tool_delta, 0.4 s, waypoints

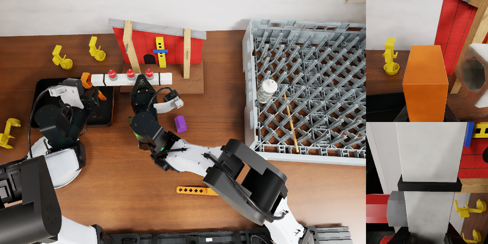R -117 609 363, -18 0 98, -3 100 0, 24. L -271 650 365, 21 19 96, 97 -16 -18, 20. Camera 792, 0 93 36, 100 0 0

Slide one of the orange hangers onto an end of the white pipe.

R502509502499502500488 L499501502501500498488
